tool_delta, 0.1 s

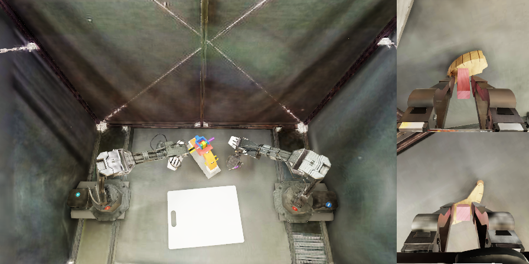R 247 1195 490, 18 94 29, 86 0 -52, 23. L -133 1198 416, -33 94 11, -34 -1 -94, 23. Camera 1247, 0 90 44, 100 0 0

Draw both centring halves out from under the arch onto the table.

R500500500500500500506 L499499498500500499506
